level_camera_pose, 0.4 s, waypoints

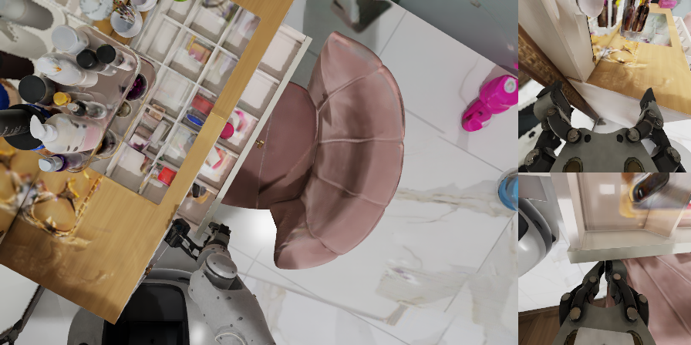R -121 1243 -293, -6 97 23, 49 -18 86, 0. L -641 1091 -462, 15 26 96, 99 1 -15, 121. Camera 1312, -1 99 -11, 100 1 0
R470811177494597523549482586000 L340773134515526596599501485121

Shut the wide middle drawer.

R457811185494597524548482586000
